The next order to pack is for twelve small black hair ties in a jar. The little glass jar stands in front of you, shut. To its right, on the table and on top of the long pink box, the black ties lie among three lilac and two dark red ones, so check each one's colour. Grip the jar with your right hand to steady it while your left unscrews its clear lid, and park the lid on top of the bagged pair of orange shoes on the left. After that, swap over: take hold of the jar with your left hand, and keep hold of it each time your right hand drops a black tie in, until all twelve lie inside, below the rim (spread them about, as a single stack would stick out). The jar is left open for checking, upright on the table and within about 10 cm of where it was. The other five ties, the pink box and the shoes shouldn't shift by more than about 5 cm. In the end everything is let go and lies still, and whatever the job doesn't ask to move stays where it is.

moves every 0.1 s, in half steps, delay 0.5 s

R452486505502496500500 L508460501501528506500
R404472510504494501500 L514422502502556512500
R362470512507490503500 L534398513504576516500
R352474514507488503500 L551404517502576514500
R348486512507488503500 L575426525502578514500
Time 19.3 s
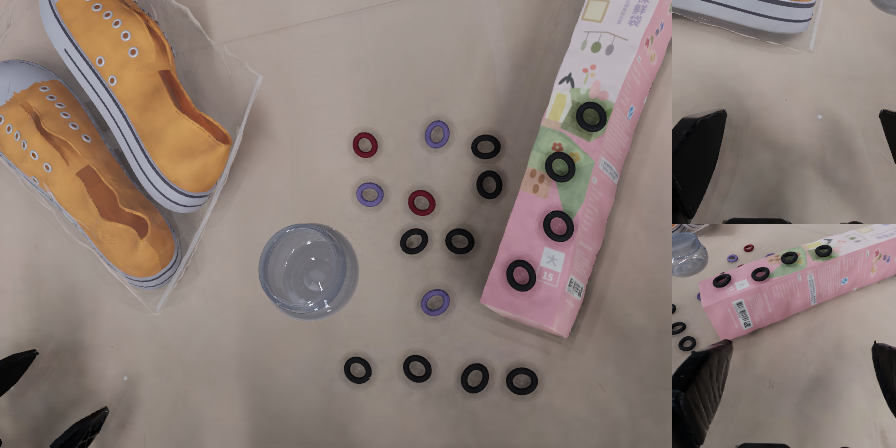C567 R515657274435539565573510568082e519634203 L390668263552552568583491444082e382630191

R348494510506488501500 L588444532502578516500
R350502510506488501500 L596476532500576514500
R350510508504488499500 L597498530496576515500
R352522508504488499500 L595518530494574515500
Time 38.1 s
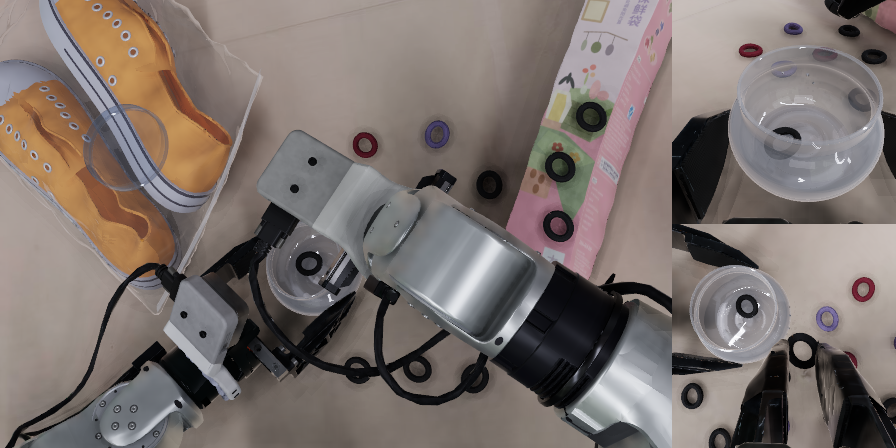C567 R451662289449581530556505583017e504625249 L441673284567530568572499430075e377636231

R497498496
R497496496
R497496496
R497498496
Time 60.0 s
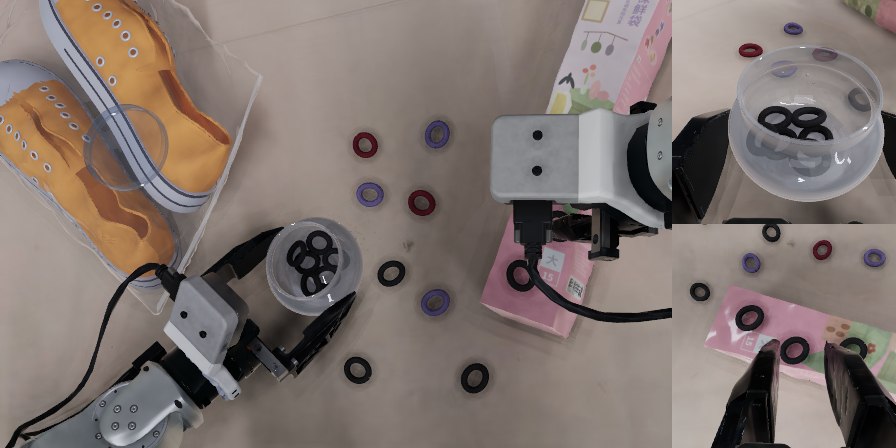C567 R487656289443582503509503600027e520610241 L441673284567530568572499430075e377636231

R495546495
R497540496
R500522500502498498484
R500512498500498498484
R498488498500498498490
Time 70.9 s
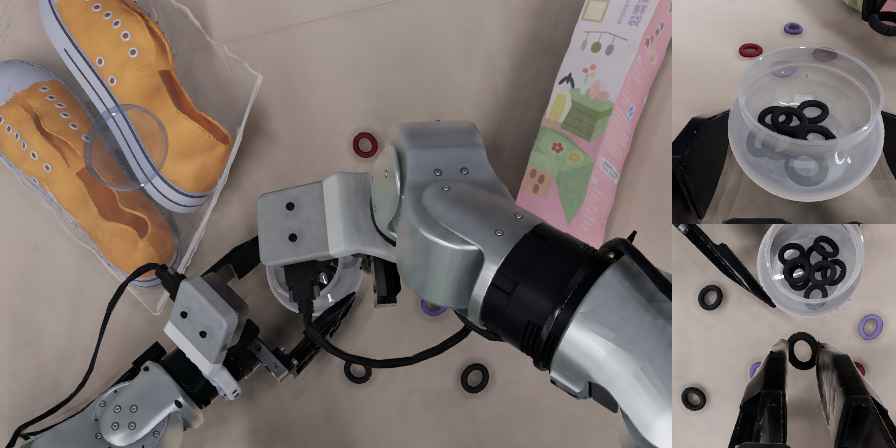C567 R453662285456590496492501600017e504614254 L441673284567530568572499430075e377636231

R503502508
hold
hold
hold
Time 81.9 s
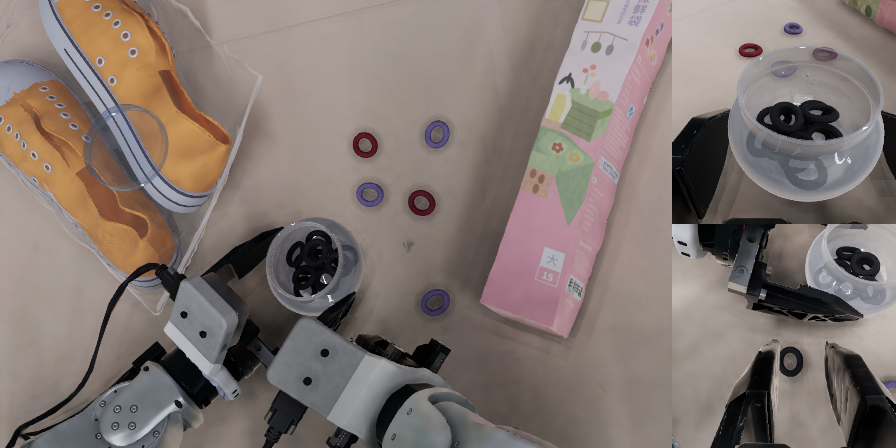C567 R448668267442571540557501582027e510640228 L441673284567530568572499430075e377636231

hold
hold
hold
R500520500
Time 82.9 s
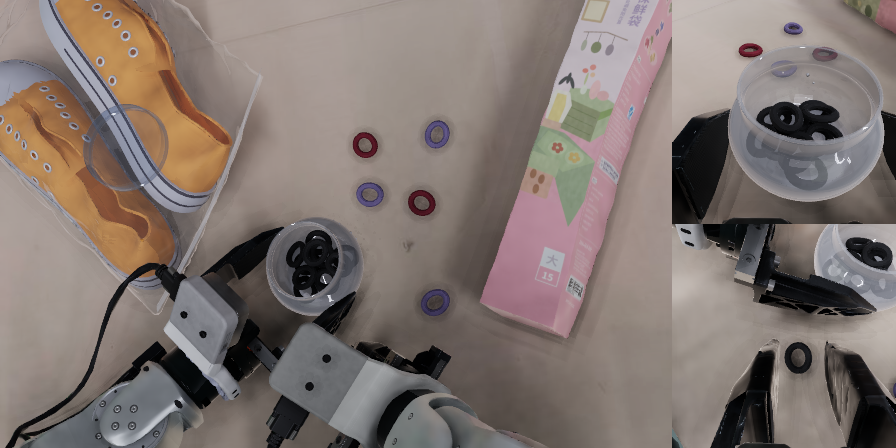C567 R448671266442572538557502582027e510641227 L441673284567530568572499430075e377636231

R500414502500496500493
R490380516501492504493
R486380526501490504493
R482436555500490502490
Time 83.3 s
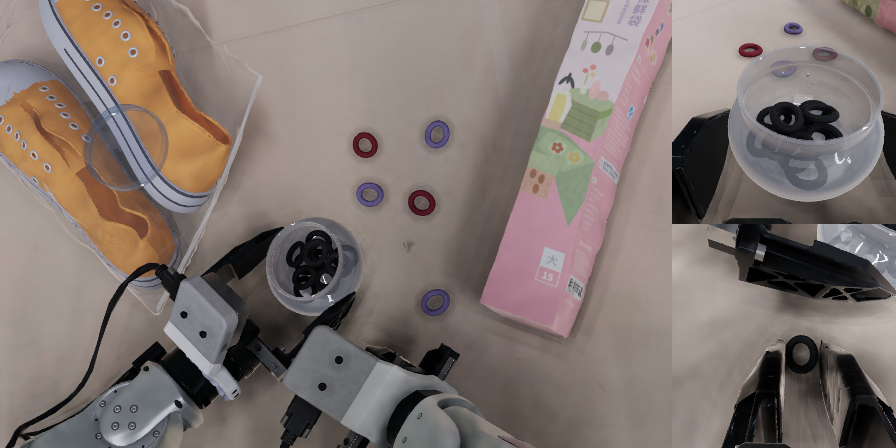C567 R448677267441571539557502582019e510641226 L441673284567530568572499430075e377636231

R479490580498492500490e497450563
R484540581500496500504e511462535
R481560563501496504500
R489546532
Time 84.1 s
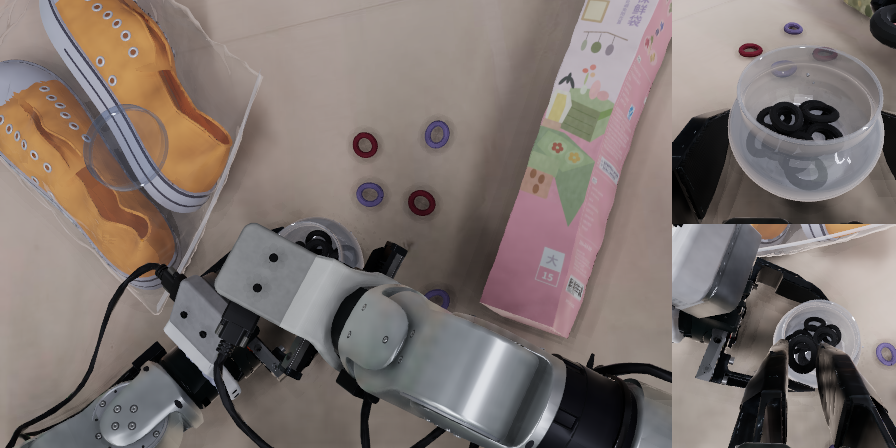C567 R442660281436569535550503586017e505634242 L441673284567530568572499430075e377636231

R501494506
R501494506
R501496506
R501496504
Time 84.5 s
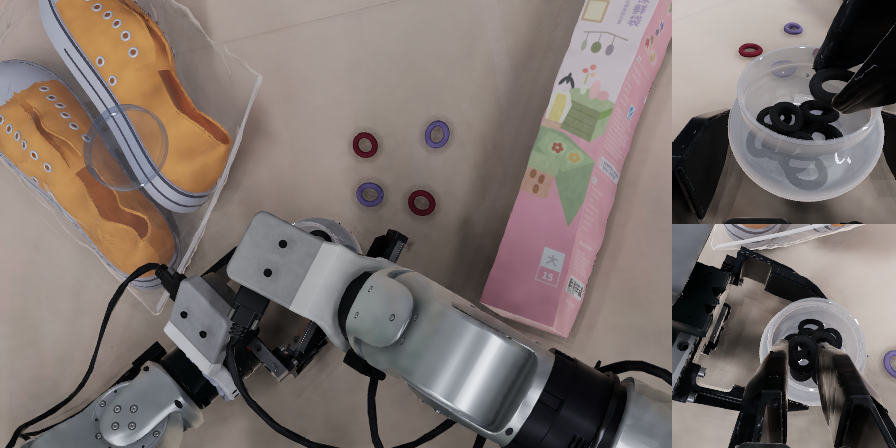C567 R441665283435568534549503587017e505634242 L441673284567530568572499430075e377636231

R501498504
R500498502
hold
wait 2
R500496500500500500514
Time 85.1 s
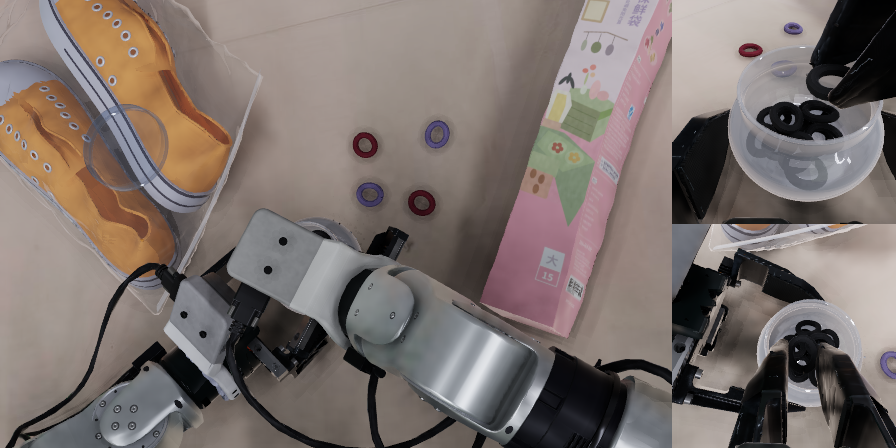C567 R441664284435568535550503587017e505634242 L441673284567530568572499430075e377636231

R500494500500500500510
R528466484500500500506
R556442466
R575432446498498500510
R582438437496496501510
R585444435496496503519 L500500500500500500514
R586444437498496502514 L498500498500500500507
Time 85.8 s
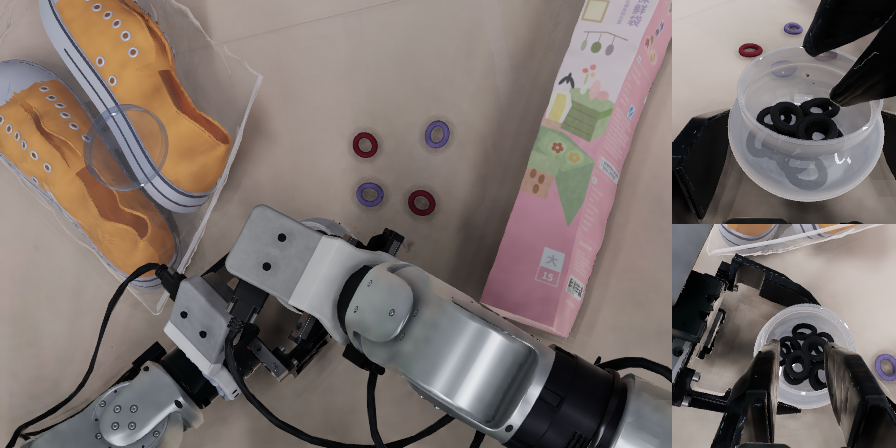C567 R442663284436568536550502587027e506633242 L441673284567530568572499430075e377636231

R550464456499496504508 L495496495500500500506
R513476480501496506500 L493484491
R493492493499498506500 L483470480
R499502496 L476460471503500493500
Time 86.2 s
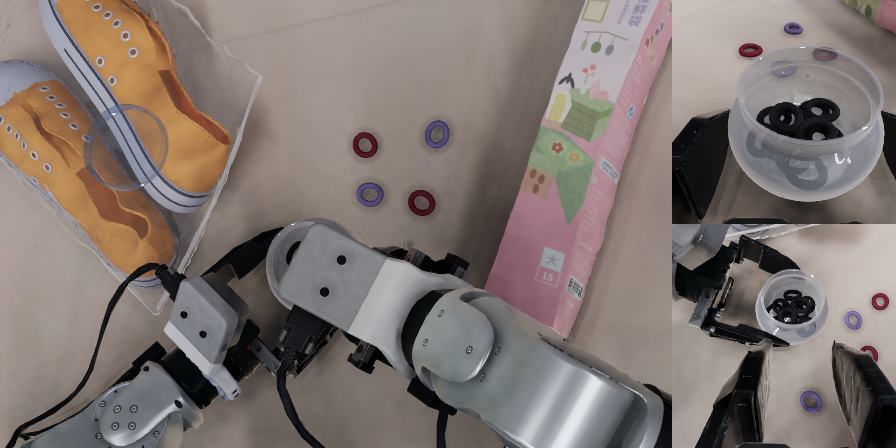C567 R457653277437569537551501586038e516628235 L441673284567530568572499430075e377636231

R501504494 L472432460505498493500
R501506494 L475408451505498493500
R501504496 L481398438505500493500
Re504490499 L486398433505500491500
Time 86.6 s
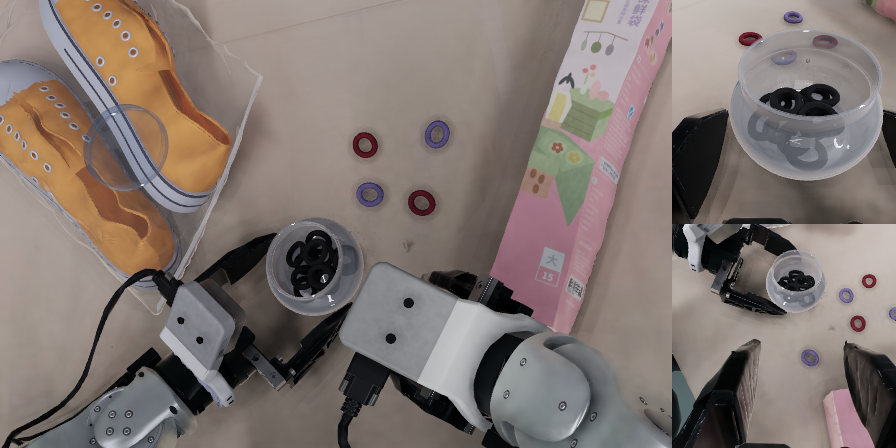C567 R465646271436568536550500587049e524623227 L439674282566533567571499430081e376634230

Re504490499 L498428458505500491500
L508456485507502491500
L508478501507500491500
L504488499503500495500
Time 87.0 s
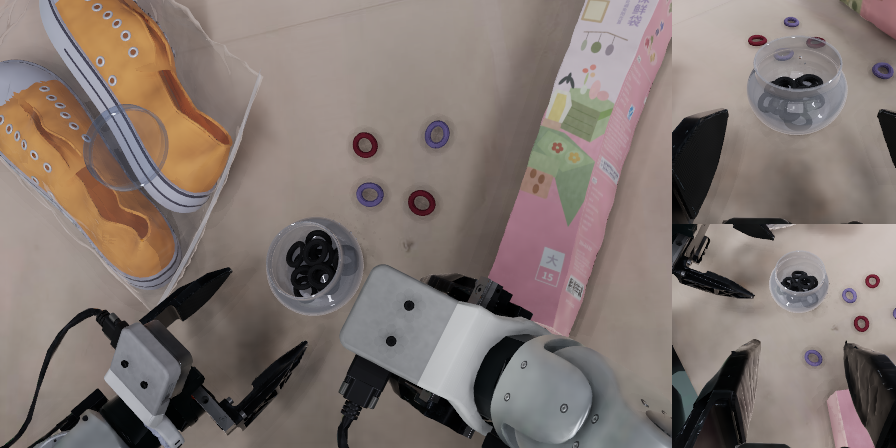C567 R465646271435567536550502587049e524623226 L432665274565534568572501430081e369623226

L502492500
L502494500
L502494500
L502496500
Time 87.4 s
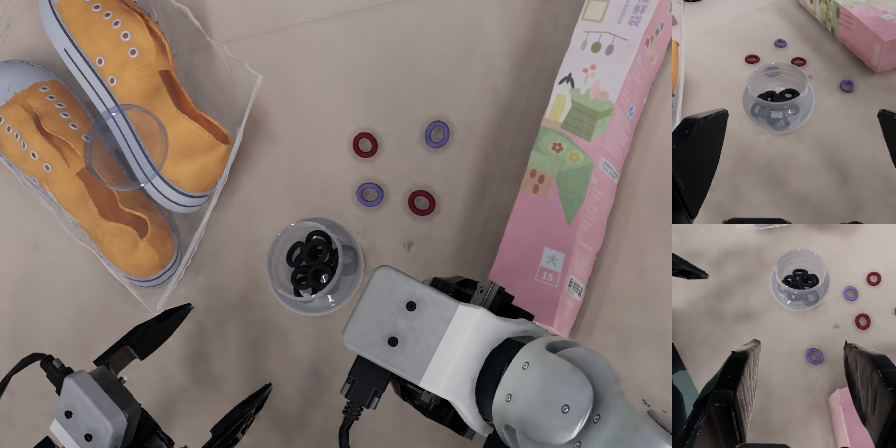C567 R465647270435568535550502587049e525622226 L430655267566532568572499430081e367612225

hold
hold
hold
hold
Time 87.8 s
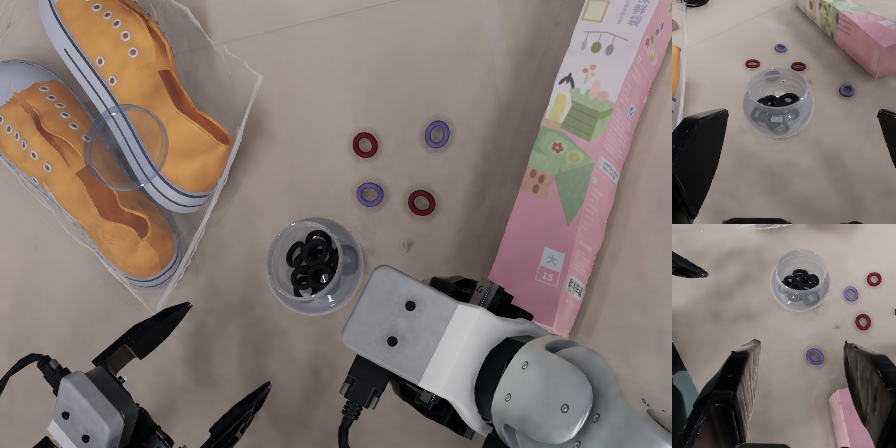C567 R465647270435568535550502587049e525622226 L430654267566530568572499431081e367612225

hold
hold
hold
hold
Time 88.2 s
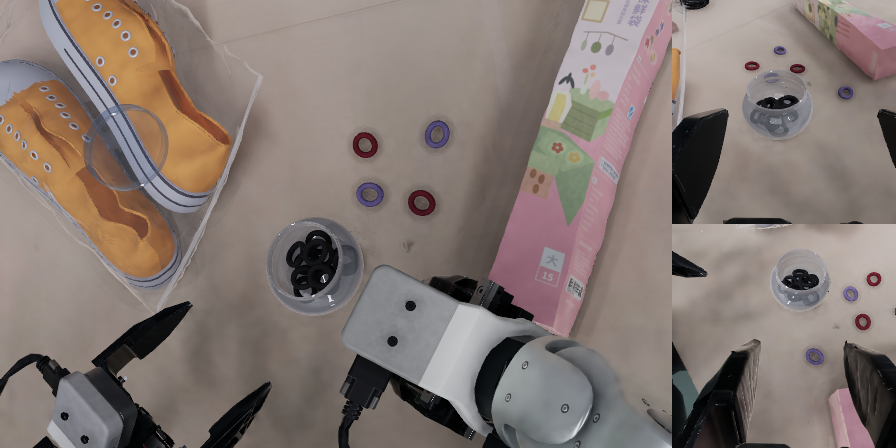C567 R465647270435568535550502587049e525622226 L431654267567530568572499431081e367612225

hold
hold
hold
hold
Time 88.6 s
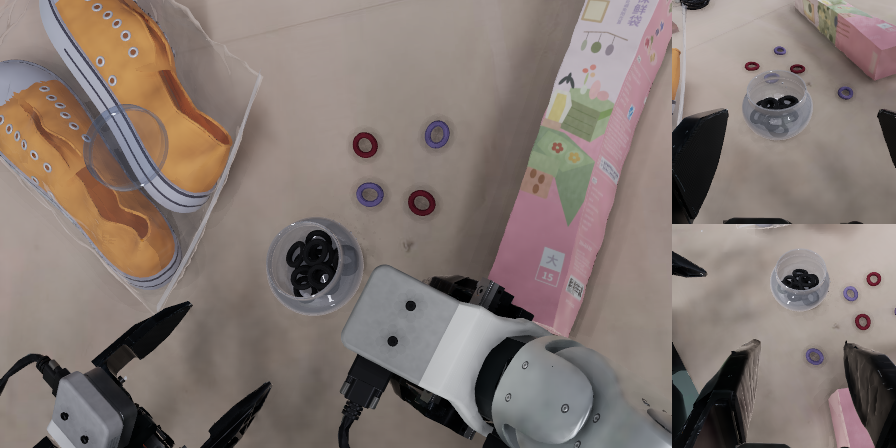C567 R465647270435568535550502587049e525622226 L431654267567530568572499431081e367612225

hold
hold
hold
hold
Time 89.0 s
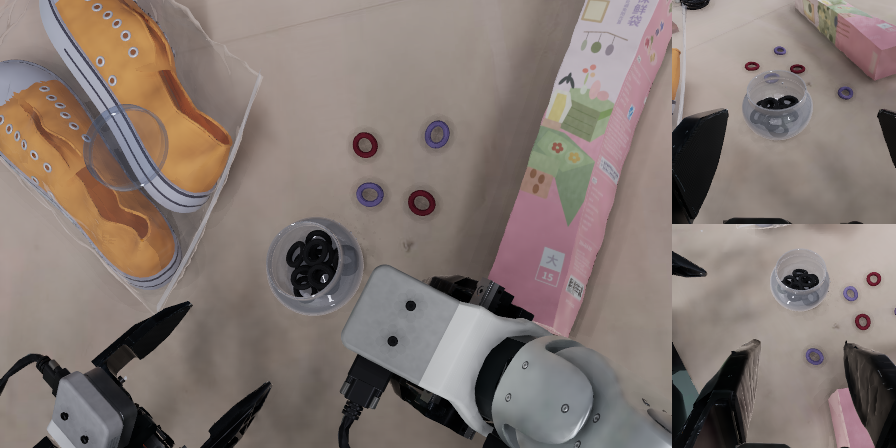C567 R465647270435568535550502587049e525622226 L431654267567530568572499431081e367612225

done
